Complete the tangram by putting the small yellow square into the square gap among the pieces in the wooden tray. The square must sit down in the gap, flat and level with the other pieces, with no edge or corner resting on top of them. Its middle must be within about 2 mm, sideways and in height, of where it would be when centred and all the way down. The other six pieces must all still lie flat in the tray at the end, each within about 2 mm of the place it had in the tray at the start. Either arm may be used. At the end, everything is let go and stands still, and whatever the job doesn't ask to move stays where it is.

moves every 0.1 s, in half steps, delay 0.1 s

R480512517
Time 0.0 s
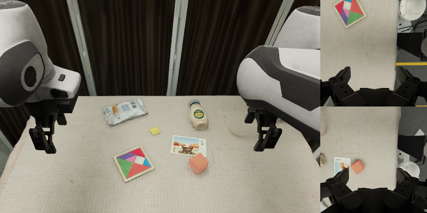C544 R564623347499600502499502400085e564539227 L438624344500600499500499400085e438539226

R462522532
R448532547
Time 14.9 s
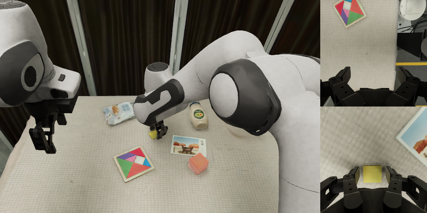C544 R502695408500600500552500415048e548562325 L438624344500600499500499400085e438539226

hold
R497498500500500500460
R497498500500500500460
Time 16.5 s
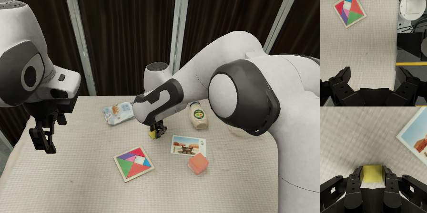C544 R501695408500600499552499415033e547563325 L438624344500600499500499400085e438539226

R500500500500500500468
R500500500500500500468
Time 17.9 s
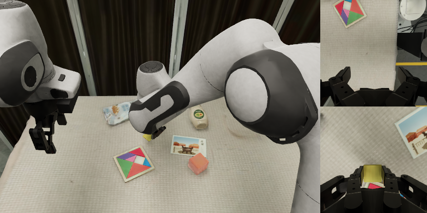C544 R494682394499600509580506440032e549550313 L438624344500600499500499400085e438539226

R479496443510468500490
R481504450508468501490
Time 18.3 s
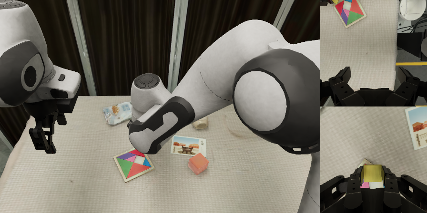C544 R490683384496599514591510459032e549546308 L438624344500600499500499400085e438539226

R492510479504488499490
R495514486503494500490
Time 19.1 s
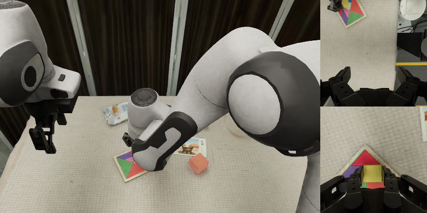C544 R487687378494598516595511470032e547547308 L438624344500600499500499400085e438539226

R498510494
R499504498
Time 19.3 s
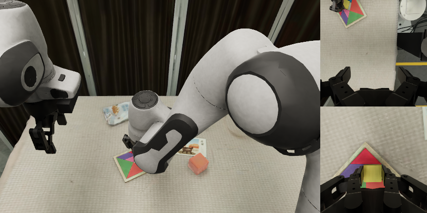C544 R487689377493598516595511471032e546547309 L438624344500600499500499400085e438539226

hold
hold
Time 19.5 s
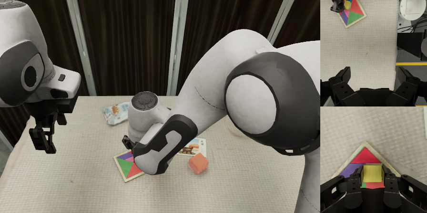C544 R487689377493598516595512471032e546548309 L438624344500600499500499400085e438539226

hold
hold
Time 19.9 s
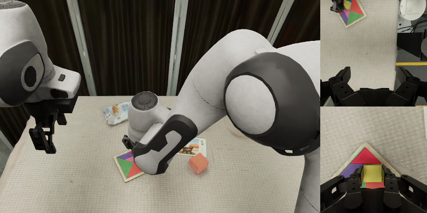C544 R487689377493598517595512471032e546547309 L438624344500600499500499400085e438539226

hold
R498508501502498499490
R496514501
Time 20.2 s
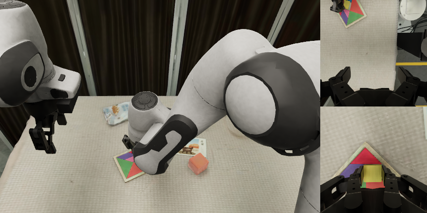C544 R487689377493598517595511471032e546548309 L438624344500600499500499400085e438539226

R494514502
R497510502
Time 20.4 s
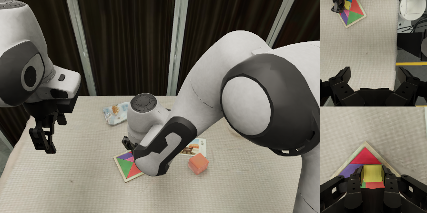C544 R487690377494598517595511472032e545548309 L438624344500600499500499400085e438539226

R501508504
R503508500
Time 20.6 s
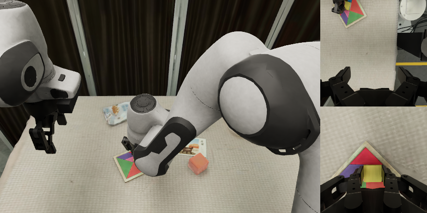C544 R486691377494598517595511472032e545549310 L438624344500600499500499400085e438539226

R502506499
R503502498
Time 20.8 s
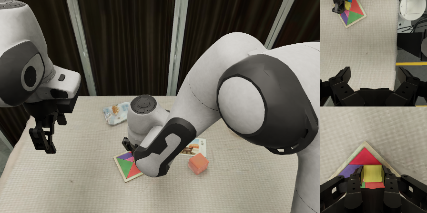C544 R487692377494598517595511472032e545549310 L438624344500600499500499400085e438539226

R505500494
R505500494
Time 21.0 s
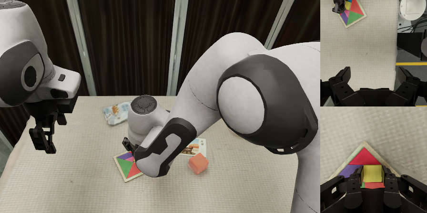C544 R487692376494598517595511472032e545549310 L438624344500600499500499400085e438539226

R501500494
R499500496
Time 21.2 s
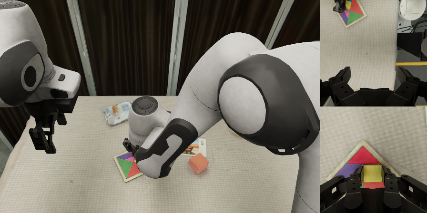C544 R487692376494598517595511472032e545549310 L438624344500600499500499400085e438539226

R499500496
hold
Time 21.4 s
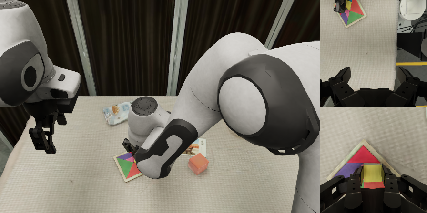C544 R487692375494598517595511472032e545548310 L438624344500600499500499400085e438539226

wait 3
R500496500
R500492500
R498492504
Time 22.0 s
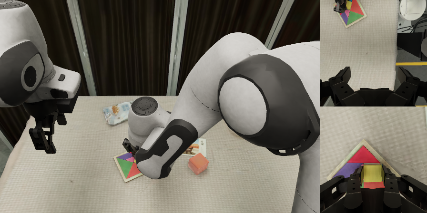C544 R487691376493598518595511472032e545548309 L438624344500600499500499400085e438539226

R496494508
R496496508
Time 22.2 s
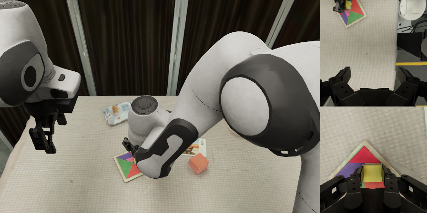C544 R487690376493598518595512472032e545548309 L438624344500600499500499400085e438539226

R496498505
hold
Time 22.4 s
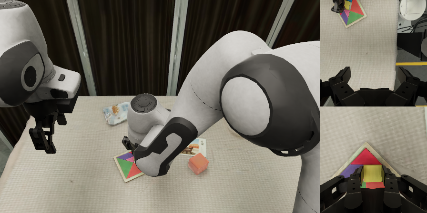C544 R487690377494598518595511472032e545548309 L438624344500600499500499400085e438539226

hold
hold
hold
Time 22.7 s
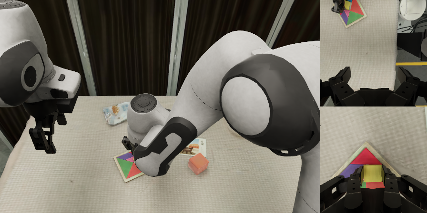C544 R487690377493598517595511472032e545548309 L438624344500600499500499400085e438539226

hold
hold
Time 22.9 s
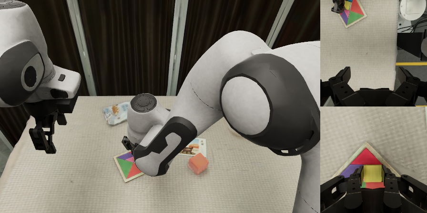C544 R487690377494598517595511472032e545548309 L438624344500600499500499400085e438539226

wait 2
R500504500
R500508500500502500490
R500510500
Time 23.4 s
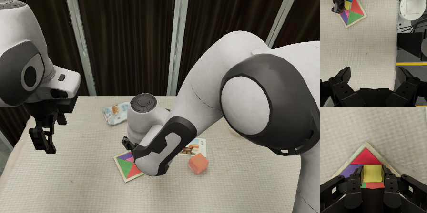C544 R487691377494598517595511471032e545548310 L438624344500600499500499400085e438539226

R500510500
R502506499
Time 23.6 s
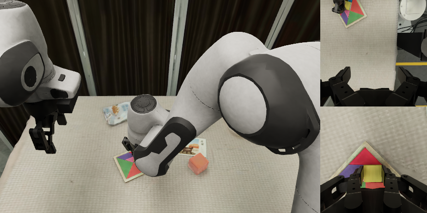C544 R487692377494598517595511471032e545549310 L438624344500600499500499400085e438539226

R503502498
R505500497
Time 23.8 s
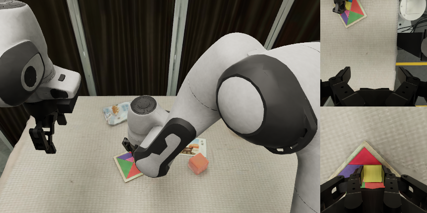C544 R487692376494598517595511471032e544549310 L438624344500600499500499400085e438539226

R507498495
R505498494
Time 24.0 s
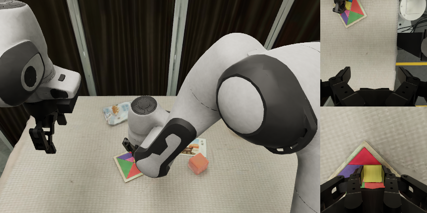C544 R487692376494598517595511471032e545549310 L438624344500600499500499400085e438539226

R503498493
R500500493
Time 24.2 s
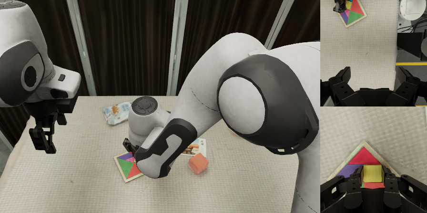C544 R487692376494598517595511471032e545549310 L438624344500600499500499400085e438539226

R500500493
R500498497
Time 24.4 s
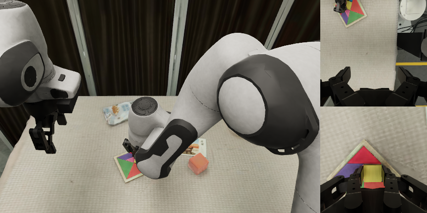C544 R487692375494598517595511471032e545549310 L438624344500600499500499400085e438539226

R502498499
hold
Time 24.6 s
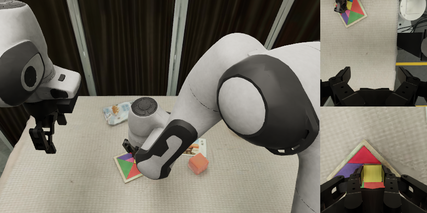C544 R487692375494598517595511471032e544549310 L438624344500600499500499400085e438539226

hold
hold
hold
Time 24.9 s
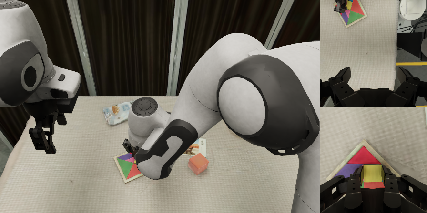C544 R487692375494598517595511471032e544549310 L438624344500600499500499400085e438539226

hold
hold
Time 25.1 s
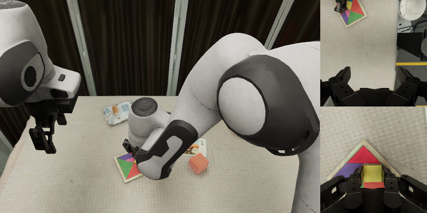C544 R487692375494598517595511471032e544548309 L438624344500600499500499400085e438539226

R500500500500500500514
R500500500500500500512
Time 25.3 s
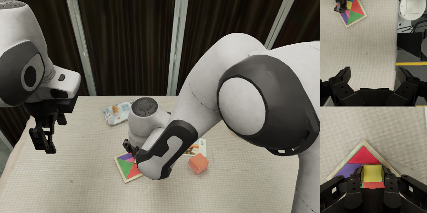C544 R487692375494598517595511471032e544548309 L438624344500600499500499400085e438539226

R500500500500500500513
R500500500500500500508
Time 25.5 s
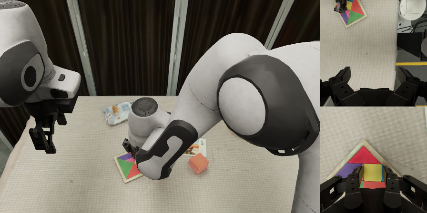C544 R487692375494598517595511471044e544548309 L438624344500600499500499400085e438539226

R500492500500500500507
R500484500500500500507
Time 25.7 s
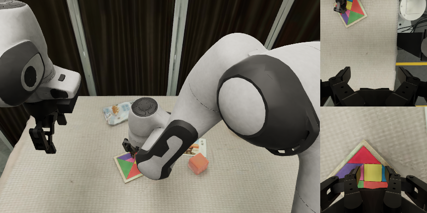C544 R487692375494598517595511471046e545548309 L438624344500600499500499400085e438539226

R500458497489500495523
R502440496477500492517
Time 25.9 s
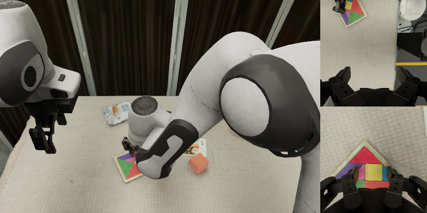C544 R487689375495599516595510470054e546546307 L438624344500600499500499400085e438539226

R500414500473502490531
R497408500474502491522
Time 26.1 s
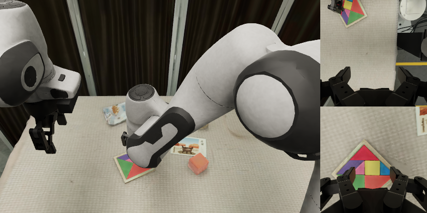C544 R488680375499600507595503469071e549544304 L438624344500600499500499400085e438539226

R498448494485500496514
R498486497493498500506
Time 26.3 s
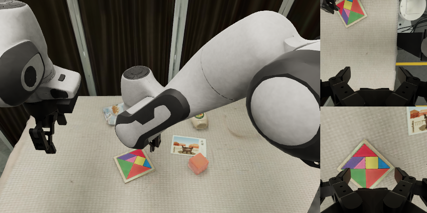C544 R488673375501600501595500468082e550542302 L438624344500600499500499400085e438539226

R500514497
R499508498
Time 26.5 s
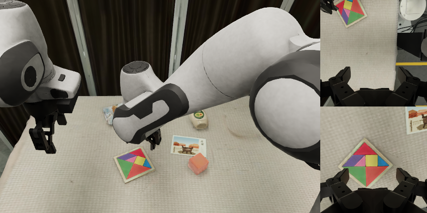C544 R488674374501600499595499469085e550542301 L438624344500600499500499400085e438539226

R498496504
hold
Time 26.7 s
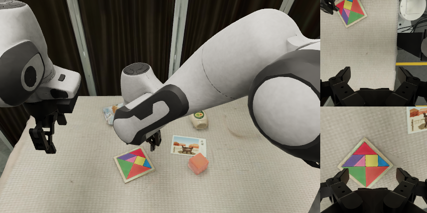C544 R488673375500600500595500469085e550542302 L438624344500600499500499400085e438539226

hold
hold
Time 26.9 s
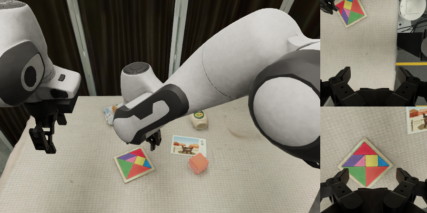C544 R488673374501600500595499469085e550542302 L438624344500600499500499400085e438539226

hold
hold
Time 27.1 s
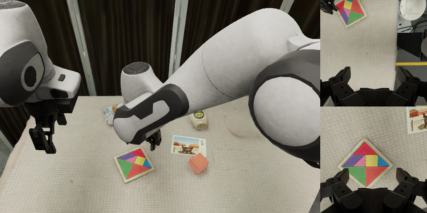C544 R488673374501600500595499469085e550542302 L438624344500600499500499400085e438539226

hold
hold
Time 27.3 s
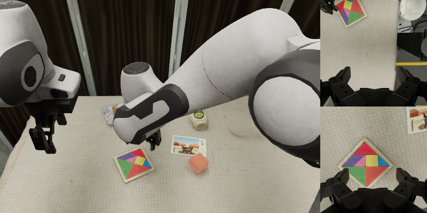C544 R488673375500600500595499469085e550542302 L438624344500600499500499400085e438539226

hold
hold
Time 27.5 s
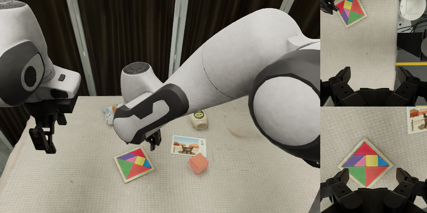C544 R488673375500600499595499469085e550542302 L438624344500600499500499400085e438539226

hold
hold
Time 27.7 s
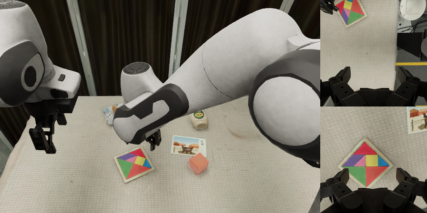C544 R488673375500600499595499469085e550542302 L438624344500600499500499400085e438539226

hold
hold
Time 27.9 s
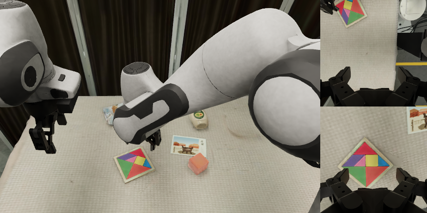C544 R488673375500600499595499469085e550542302 L438624344500600499500499400085e438539226

hold
hold
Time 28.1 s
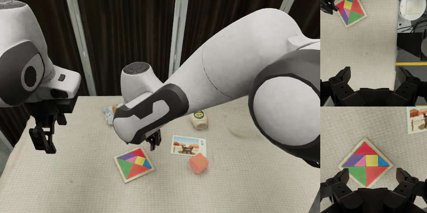C544 R488673375500600499595499469085e550542302 L438624344500600499500499400085e438539226

done
